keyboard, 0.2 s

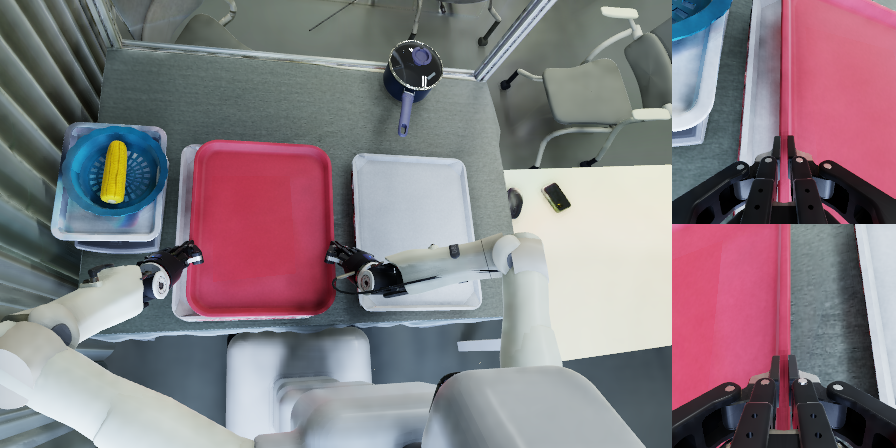R 200 1020 256, -31 77 56, 94 34 4, 9. L -144 1022 241, 25 77 58, 94 -34 5, 9. Camera 1140, 19 94 29, 98 -19 0

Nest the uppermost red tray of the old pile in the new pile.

R> d30 w2 x9 L> d29 w2 x9
